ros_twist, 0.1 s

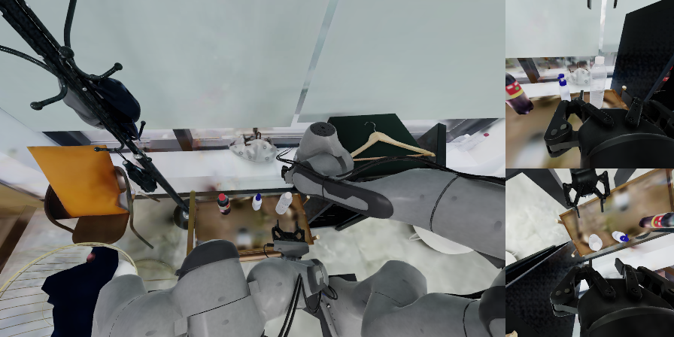R 442 -187 1022, 0 1 -100, 34 94 1, 56. L 319 -171 852, 96 -13 -26, -14 -99 -1, 88. Camera 98 48 1737, 51 -7 -86, -7 -100 4

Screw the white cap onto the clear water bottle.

right_twist: {linear: {x: 0.000, y: -0.004, z: 0.002}, angular: {x: 0.00, y: 0.00, z: 0.00}}
right_gripper: {position: 0.056}
left_twist: {linear: {x: 0.000, y: 0.000, z: 0.000}, angular: {x: 0.00, y: 0.00, z: 0.00}}
left_gripper: {position: 0.087}
